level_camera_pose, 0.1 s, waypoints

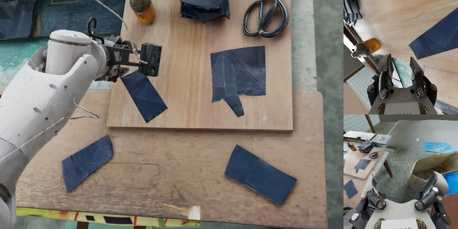R 383 602 255, -15 28 95, 99 1 16, 126. L -306 829 486, 14 87 47, -24 49 -84, 45. Camera 885, -21 91 36, 97 23 0
R596650314485528595599501516126 L424707371514587547476549416045

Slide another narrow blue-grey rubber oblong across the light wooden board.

L423707373514587547477549416045
